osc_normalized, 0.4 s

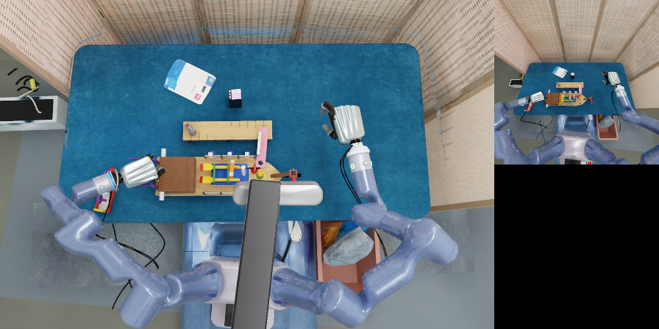R 500 -201 331, 19 65 -74, 88 23 42, 29, tips -33 83 130, -32 134 132, -28 83 92, -42 84 79, -72 98 93. L 341 354 139, 13 -6 -99, 28 -96 9, 35, tips 18 78 125, 15 136 127, 15 85 84, 29 85 71, 58 99 87. Camera 167 9 1422, 17 1 -99, 6 -100 0

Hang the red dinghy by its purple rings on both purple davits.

[0.000, 0.000, 0.000, 0.000, 0.000, 0.000, 0.27, 0.000, 0.000, 0.000, 0.000, 0.000, 0.000, 0.000, 0.000, 0.000, 0.000, 0.000, 0.000, 0.000, 0.000, 0.000, -0.001, 0.001, -0.002, 0.000, 0.000, 0.000, -0.21, 0.004, -0.018, 0.007, 0.004, 0.047, 0.008, 0.000, 0.000, 0.000, 0.000, 0.000, 0.000, 0.000, 0.000, 0.000]
